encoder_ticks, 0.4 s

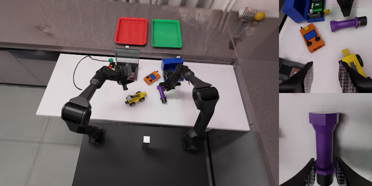R joints 13 112 -74 20 60 -11, 333 -140 73, -9 29 -95, 25 -92 -31, 28. L joints -15 83 -59 -49 47 95, 316 93 216, 34 -62 -71, -94 -24 -25, 35. Camera -179 37 995, 46 0 -89, 5 -100 2
2200,3322,1202,2277,2726,1924,28,1881,2993,1378,1487,2585,3126,35

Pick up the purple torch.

2200,3322,1202,2277,2727,1924,27,1876,3004,1375,1449,2619,3129,36
